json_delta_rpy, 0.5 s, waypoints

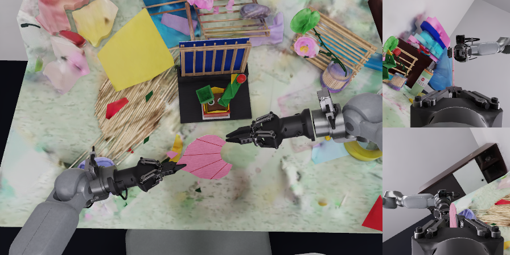R 387 -83 316, 0 96 -28, 83 -15 -53, 14. L 351 32 232, 9 -98 16, -84 1 54, 2. Camera 124 37 1326, 28 -3 -96, -11 -99 0

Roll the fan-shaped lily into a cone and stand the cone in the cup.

{"right": {"position": {"x": 6.2, "y": -3.5, "z": 5.3}, "rotation": {"roll": 1.5, "pitch": -1.2, "yaw": 3.4}}, "left": {"position": {"x": 6.1, "y": -4.0, "z": 6.7}, "rotation": {"roll": -0.9, "pitch": -1.0, "yaw": -5.0}, "grip": 0.00}}
